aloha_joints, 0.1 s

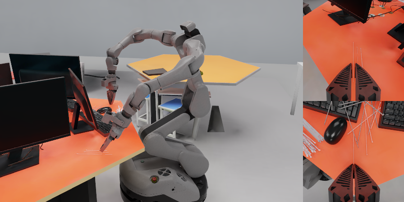R joints 32 -60 -124 -97 87 -60 5, 343 -317 14, 8 6 -99, 61 -79 0, 0. L joints -11 73 104 -80 -81 34 -12, 499 434 36, 53 -16 -83, -30 -95 0, 11. Base. Camera 621 1833 814, -26 -90 -34, -96 27 0
[-0.198, 1.275, 1.809, -1.396, -1.409, 0.586, -0.202, 0.10, 0.551, -1.050, -2.162, -1.694, 1.524, -1.041, 0.094, 0.00, 0.000, 0.000, 0.000]

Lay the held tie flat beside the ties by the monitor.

[-0.207, 1.281, 1.807, -1.406, -1.409, 0.600, -0.201, 0.10, 0.556, -1.044, -2.162, -1.690, 1.524, -1.056, 0.101, 0.00, 0.000, 0.000, -0.001]
